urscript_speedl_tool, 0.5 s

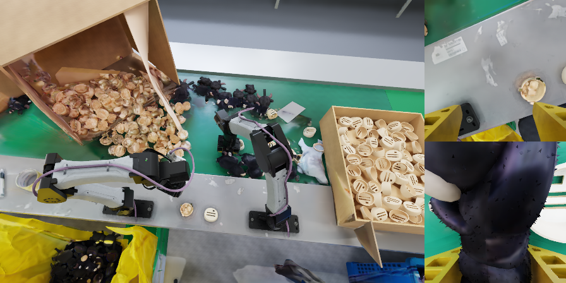R 95 943 470, 1 100 -1, 100 -1 -9, 46. L -139 787 252, 9 98 18, 90 0 -43, 64. Camera 939, 2 88 48, 100 -2 0

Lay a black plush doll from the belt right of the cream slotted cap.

speedl(in_tool([0.043, 0.008, -0.056, -0.01, -0.01, 0.00]), a=5) # right
rq_move(254) # right
speedl(in_tool([0.000, 0.000, 0.000, 0.00, 0.00, 0.00]), a=5) # left
rq_move(79) # left
